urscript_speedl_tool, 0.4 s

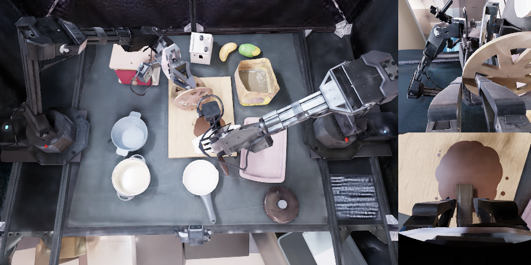R 41 828 252, -13 92 37, 95 0 32, 24. L -24 683 366, 54 0 -84, -2 100 -1, 16. Camera 874, 0 95 32, 100 1 0

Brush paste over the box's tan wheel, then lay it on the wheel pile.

speedl(in_tool([-0.001, 0.000, 0.001, 0.00, 0.00, 0.00]), a=5) # right
rq_move(255) # right
speedl(in_tool([-0.001, 0.002, 0.000, 0.00, 0.01, 0.00]), a=5) # left
rq_move(255) # left
